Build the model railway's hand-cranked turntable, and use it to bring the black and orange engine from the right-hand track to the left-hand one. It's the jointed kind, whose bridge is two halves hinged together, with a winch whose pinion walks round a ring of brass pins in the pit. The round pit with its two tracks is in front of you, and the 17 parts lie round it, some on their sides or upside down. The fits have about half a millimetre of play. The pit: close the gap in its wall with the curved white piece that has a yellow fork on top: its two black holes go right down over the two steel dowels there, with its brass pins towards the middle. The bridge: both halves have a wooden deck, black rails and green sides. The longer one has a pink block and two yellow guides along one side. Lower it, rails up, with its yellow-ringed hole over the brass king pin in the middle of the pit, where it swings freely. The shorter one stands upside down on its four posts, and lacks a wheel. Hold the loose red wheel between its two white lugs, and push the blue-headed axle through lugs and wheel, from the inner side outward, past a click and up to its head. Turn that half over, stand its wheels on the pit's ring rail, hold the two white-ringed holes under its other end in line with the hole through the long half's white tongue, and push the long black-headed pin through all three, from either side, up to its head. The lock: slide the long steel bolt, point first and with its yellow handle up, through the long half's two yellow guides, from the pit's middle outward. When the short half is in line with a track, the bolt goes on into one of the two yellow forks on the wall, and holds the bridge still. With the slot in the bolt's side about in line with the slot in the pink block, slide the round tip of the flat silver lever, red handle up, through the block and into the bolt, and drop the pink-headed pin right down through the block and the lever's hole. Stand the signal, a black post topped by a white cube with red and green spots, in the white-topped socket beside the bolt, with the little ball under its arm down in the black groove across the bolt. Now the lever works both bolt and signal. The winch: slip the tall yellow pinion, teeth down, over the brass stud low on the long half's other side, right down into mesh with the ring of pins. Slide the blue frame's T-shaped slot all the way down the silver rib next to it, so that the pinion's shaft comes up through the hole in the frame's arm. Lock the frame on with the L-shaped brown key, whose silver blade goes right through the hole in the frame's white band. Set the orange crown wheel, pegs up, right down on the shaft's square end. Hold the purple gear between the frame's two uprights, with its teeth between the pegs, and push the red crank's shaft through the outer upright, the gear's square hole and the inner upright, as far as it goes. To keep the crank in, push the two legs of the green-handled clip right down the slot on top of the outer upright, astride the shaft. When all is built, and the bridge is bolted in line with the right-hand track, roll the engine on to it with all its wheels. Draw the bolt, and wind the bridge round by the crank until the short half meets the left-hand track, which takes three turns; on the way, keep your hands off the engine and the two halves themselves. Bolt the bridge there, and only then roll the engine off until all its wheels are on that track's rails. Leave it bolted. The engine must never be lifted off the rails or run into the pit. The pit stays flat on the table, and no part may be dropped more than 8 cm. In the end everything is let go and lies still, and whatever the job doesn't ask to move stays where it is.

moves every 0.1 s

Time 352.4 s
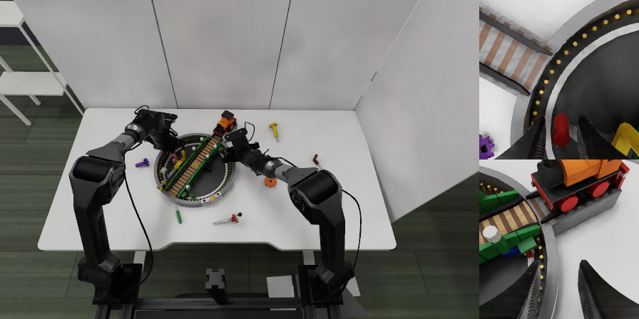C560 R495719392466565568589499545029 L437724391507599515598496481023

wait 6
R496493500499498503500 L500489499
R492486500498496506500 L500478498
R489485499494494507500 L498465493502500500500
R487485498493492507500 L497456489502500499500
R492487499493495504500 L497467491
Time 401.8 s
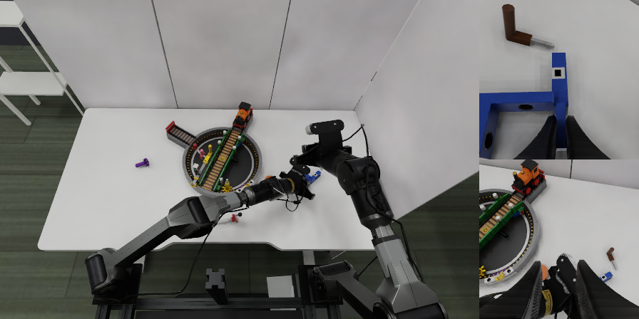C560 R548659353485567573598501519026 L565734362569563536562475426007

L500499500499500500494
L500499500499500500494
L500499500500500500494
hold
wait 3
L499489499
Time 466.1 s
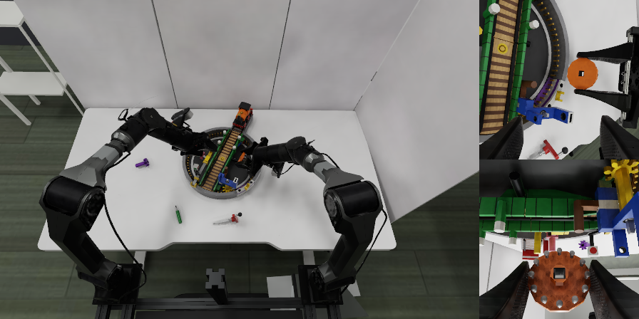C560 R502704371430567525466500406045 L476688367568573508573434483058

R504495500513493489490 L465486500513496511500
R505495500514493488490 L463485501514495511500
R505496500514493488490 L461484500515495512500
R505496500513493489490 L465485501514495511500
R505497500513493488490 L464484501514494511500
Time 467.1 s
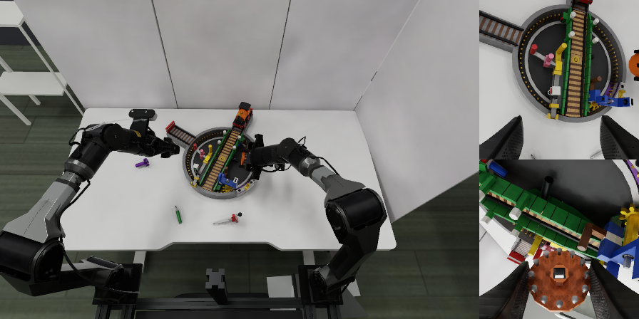C560 R504703370446577534491535407045 L448675361541582540591468472058

R506499499513492488490 L465482500515494510500
R507499500514491487490 L462481499515493511500
R506498500512492489490 L467483500514494509500
R506498500514491488490 L468483500513494509500
R506498500516490487490 L469483499513494509500
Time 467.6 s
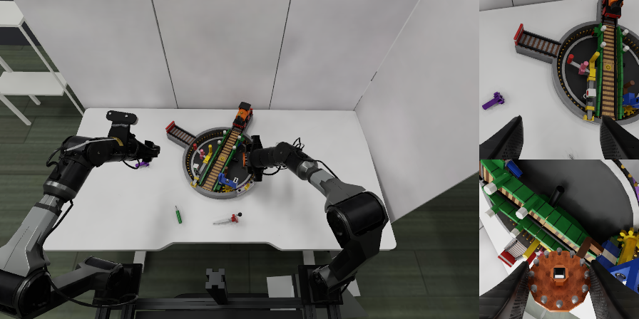C560 R505703369453579540508548413045 L435669358527579555595486473058

R506498501518488485490 L472484499512494508500
R506497502519487484490 L475485501511495507500
R506497503519487484490 L484490504508497504500
R505496503519487484490 L491493505506498502500
R504496503519486485490 L496495506504499501500
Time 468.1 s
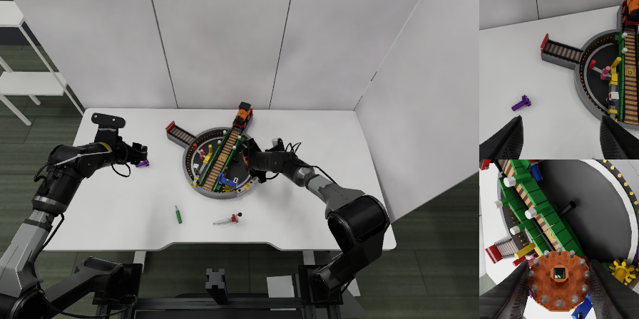C560 R506704369461578549533561428045 L428666357519576562597495476058

R504496503519485485490 L498496506503499500500
R503495503519485486490 L498496506503499500500
R502495503519485486490 L498496506503499500500
R500495503519484486490 L499496505
R499494502519484486490 L499498504
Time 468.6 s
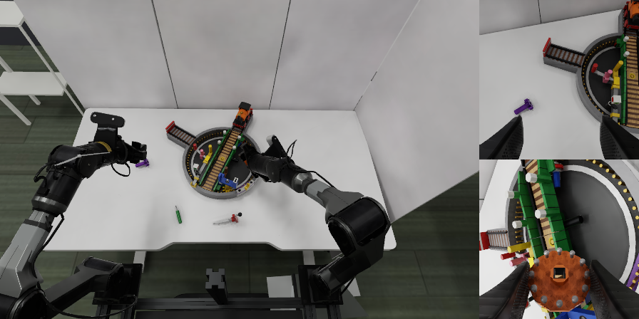C560 R507704370465574558557566451045 L428665358519574564597496477058

R498494502519483486490 L499499503
R498494502519483487490
R496493502518482488490
R495493501518482488490
R494493500518481488490
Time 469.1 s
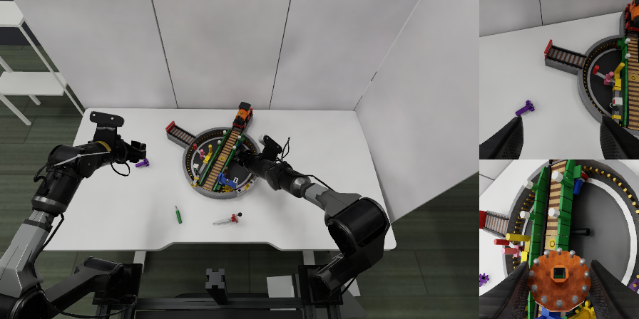C560 R505704370463567564576561480046 L428665358518574565597496477058

R494494499518481489490
R492494499518480489490
R491494498517479490490
R490494497516479491490
R490496495515479491490
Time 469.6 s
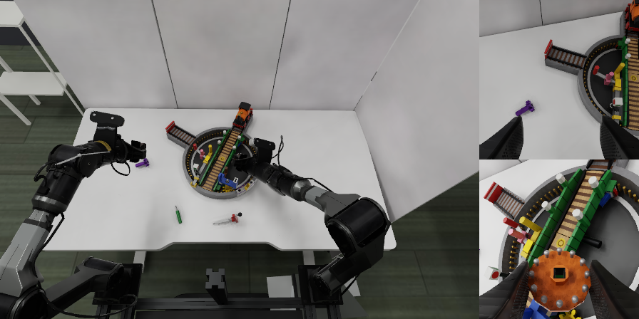C560 R502703370455559567586550514046 L428665358518574565597496477058

R490498494515479491490
R490499494515479491490
R489500493515478491490
R489501492514478492490
R489501490513478492490
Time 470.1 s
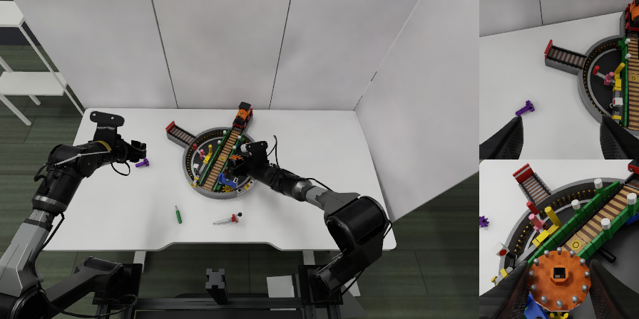C560 R498702368443552563582535545046 L428665358518574565597496477058

R489501488513477492490
R489501487513477493490
R489501486513477493490
R490502484512476494490
R490502483512476494490
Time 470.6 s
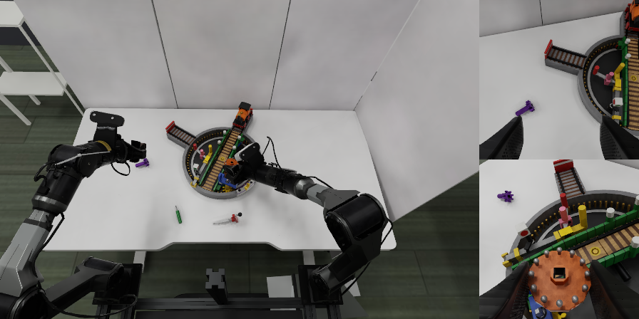C560 R494702364430548552567518572046 L428665358518574565597496477058

R491502482511476494490
R491502482511476494490
R492502483510477495490
R493502486510479496490
R494501489508483497490
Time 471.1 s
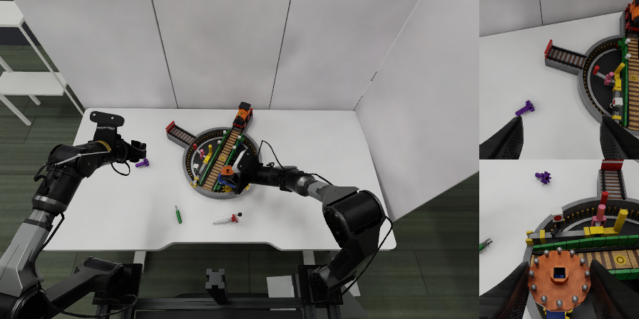C560 R491703358420548536543504590046 L428665358518574565597496477058

R496503493506488498490
R498505496503493499490
R499506498502496500490
R500507499502497500490
R500505499
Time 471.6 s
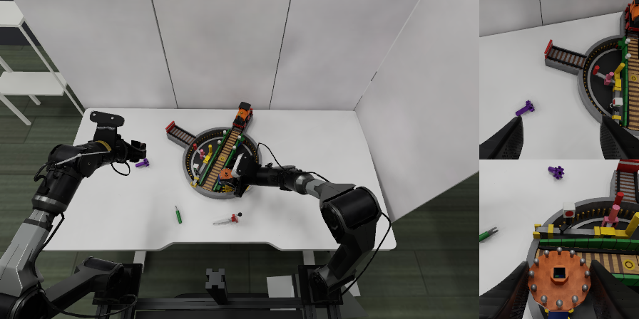C560 R490706357419549532536499593046 L428665358518574565597496477058

R500503499
R501502499
R501501498
R501501498
R501501498
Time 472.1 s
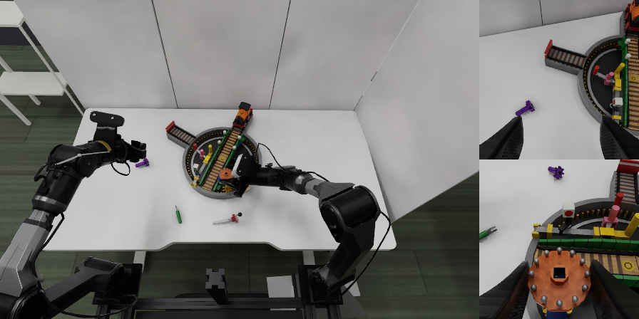C560 R490706357418548531535498594046 L428665358518574565597496477058

R501501498
hold
hold
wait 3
R500502500
R501504500
